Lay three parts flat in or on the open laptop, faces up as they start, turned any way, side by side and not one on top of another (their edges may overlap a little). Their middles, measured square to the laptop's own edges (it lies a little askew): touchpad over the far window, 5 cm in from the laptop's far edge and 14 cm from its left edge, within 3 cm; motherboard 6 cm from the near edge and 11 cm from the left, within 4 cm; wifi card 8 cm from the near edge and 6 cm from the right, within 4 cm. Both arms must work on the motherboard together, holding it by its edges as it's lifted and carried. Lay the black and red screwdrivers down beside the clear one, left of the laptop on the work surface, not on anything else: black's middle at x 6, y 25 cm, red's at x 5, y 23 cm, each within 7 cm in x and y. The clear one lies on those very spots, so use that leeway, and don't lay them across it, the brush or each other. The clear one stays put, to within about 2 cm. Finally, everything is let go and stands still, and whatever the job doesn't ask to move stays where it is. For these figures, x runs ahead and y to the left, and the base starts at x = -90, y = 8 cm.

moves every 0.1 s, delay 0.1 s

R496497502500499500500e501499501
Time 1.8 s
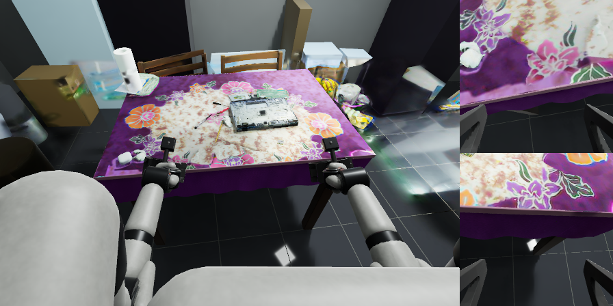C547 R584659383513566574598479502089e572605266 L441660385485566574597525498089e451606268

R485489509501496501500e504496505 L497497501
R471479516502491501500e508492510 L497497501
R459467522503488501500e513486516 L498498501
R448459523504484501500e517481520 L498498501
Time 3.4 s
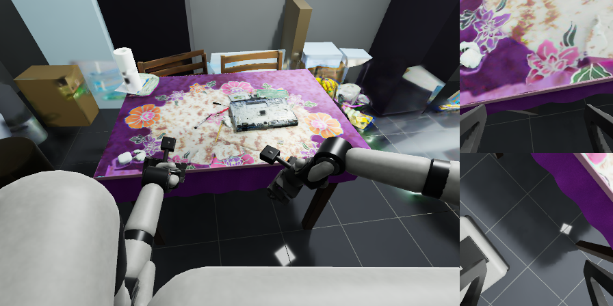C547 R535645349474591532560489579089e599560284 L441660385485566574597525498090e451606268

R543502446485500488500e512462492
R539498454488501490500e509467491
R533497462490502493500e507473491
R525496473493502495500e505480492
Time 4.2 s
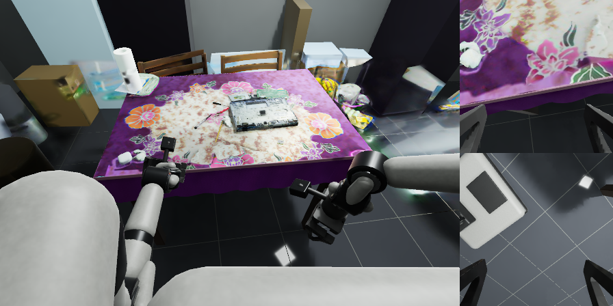C547 R556647321492599507560499580089e604542279 L441660385485566574597525498090e451606268

R499498499
R499498499
R499498499
R499499499
hold
L505499502499502500500e499499502
L520495508498509499500e495495507
L539491513495518499500e489489514
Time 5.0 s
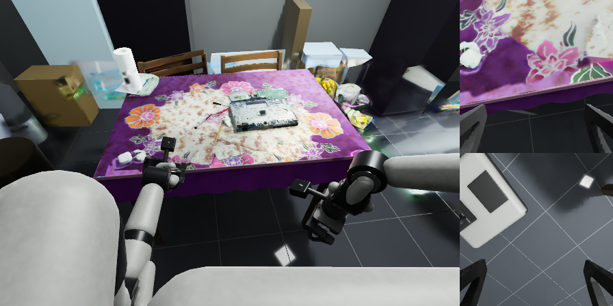C547 R556647321492599507560500580089e604542279 L442660385487566574597524496090e450605269

L553487515492526500500e484482521
L554486509489529502500e480475525
L549490496485530504500e478471526
L538495483481529506500e477467525
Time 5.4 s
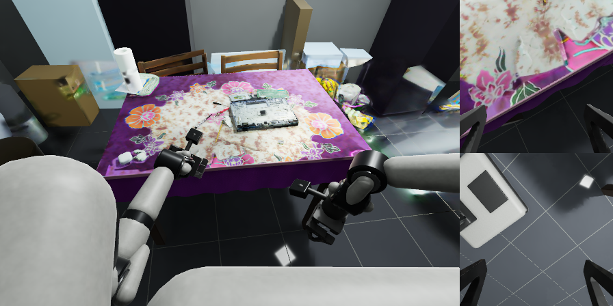C547 R556647321492599506560500580089e604542279 L466656388514576564588519457090e445598276

L523499472479526508500e478464523
L507500466478522509500e479464520
L492501464479517510500e481466515
L482500467482512510500e484469511
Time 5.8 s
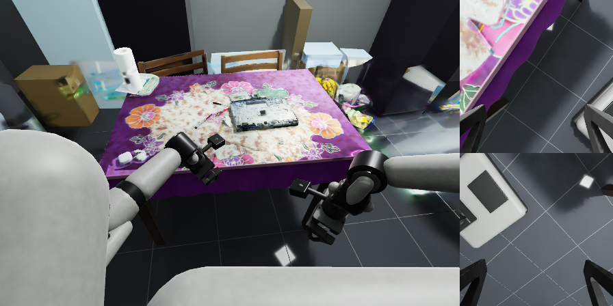C547 R556647321492599506560500580089e604542279 L478657374525592531565508424090e438586284

L480499473486507508500e487475508
L484498484492503506500e492484504
L490498495497501503500e496493502
L496500498
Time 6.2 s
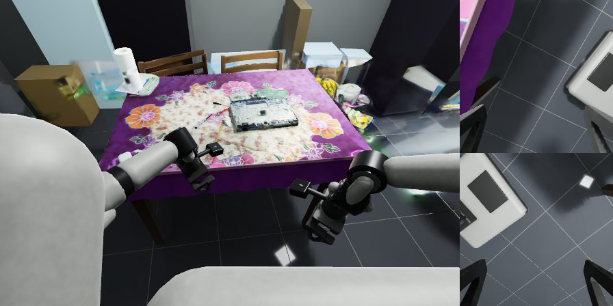C547 R556647321492599506560500580089e604542279 L473657365518597513556501417090e433577287

L498501498
L498501498
L498501499
L498501499
L498501499
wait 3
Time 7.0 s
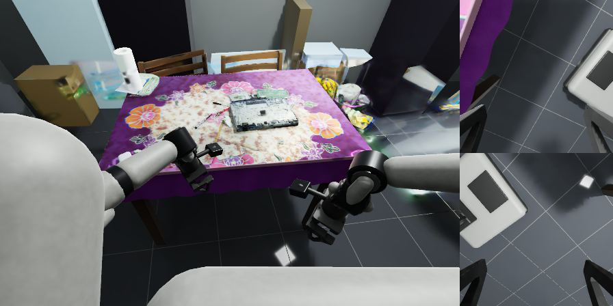C547 R556647321492599506560500580089e604542279 L472657365518598513556500417090e433577287

B505499499
B510499499
B515499500
B518498500
B519498500
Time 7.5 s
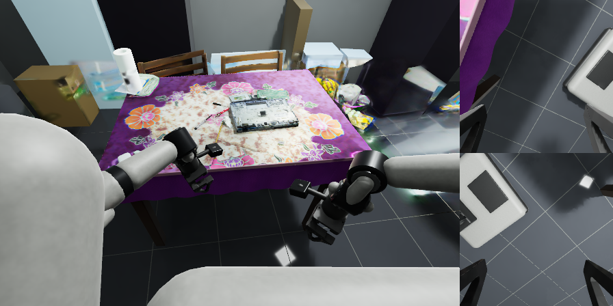C546 R559642326492599506558500581089e608537286 L474653369518598513558500418090e436572291

B519498500
B519498500
B519498500
B519498500
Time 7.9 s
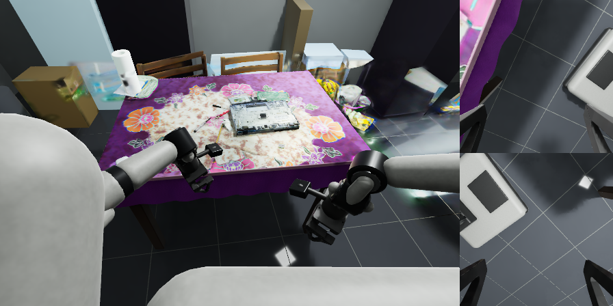C546 R553647321492599506559500581089e602542280 L469657364518598513557500418090e431577286

B519497500
B519497500
B519497500
B519498500
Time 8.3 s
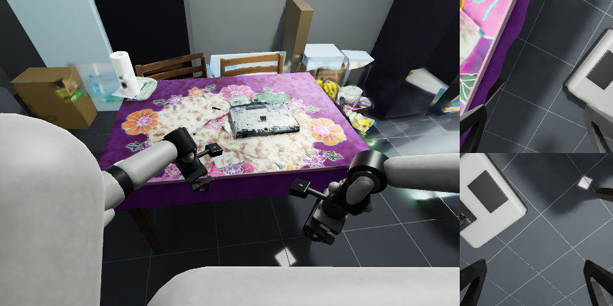C546 R559644322492599506560500580089e608539281 L475654367518598512556500417090e436574289

B519498500
B519498500
B519498500
B519497500
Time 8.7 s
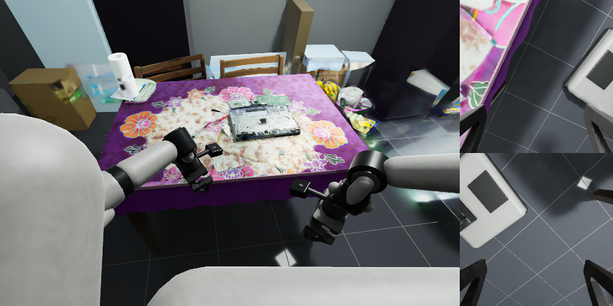C546 R559645322492599506559500581089e608540280 L475656365518598512557500418090e437576287

B519497500
B519497500
B519498500
B519498500
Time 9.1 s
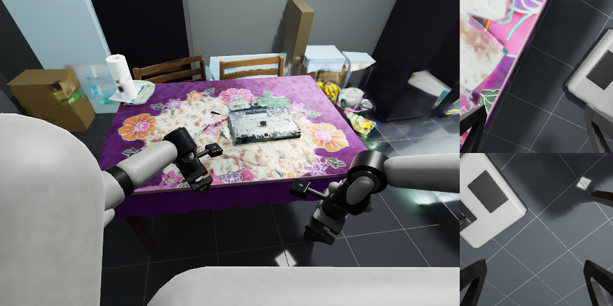C546 R560643327492599506560500580089e608538285 L476654371518598512556500417090e437574294

B519498500
B519498500
B519498500
B519497500
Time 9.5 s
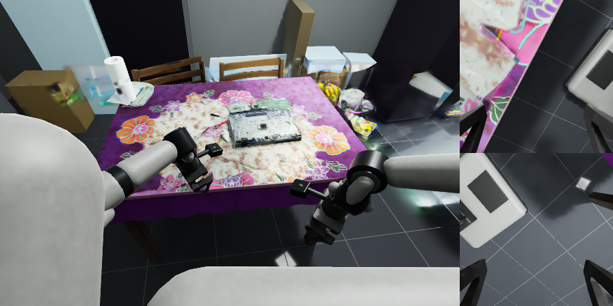C546 R558646321492599506560500580089e607541279 L475656365518598512556500417090e436576287

B519497500
B519497500
B519498500
B519498500
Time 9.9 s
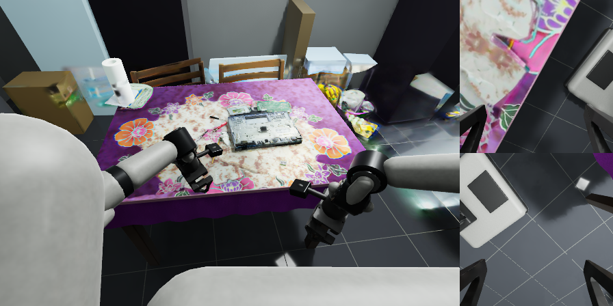C546 R557646322492599506559500581089e606541281 L473656365518598513557500418090e435576287

B519498500
B519498500
B519497500
B519497500
